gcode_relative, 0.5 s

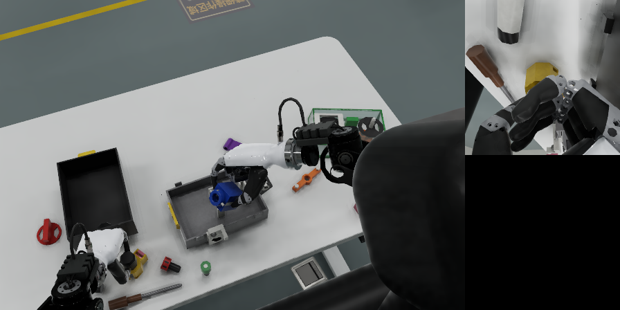R 390 11 163, -32 83 -45, 92 39 7, 40, tips -68 109 188, -75 172 205, -73 119 151, -92 124 140, -112 129 130. L 388 231 48, -14 -47 -87, 97 -24 -2, 29, tips 49 112 185, 52 178 195, 53 126 143, 74 131 135, 94 134 126. Camera -26 173 968, 51 -22 -83, -39 -92 0

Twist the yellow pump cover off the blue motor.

T1 G91 G1 X0.0 Y0.0 Z0.0 A0.0 B0.0 C0.0 S0.0
T2 G91 G1 X1.0 Y0.8 Z2.4 A0.0 B0.0 C0.0 S54.5
T2 M100 (thumb) -0.4 -5.2 0.1
T2 M100 (index) -0.9 10.9 -0.5
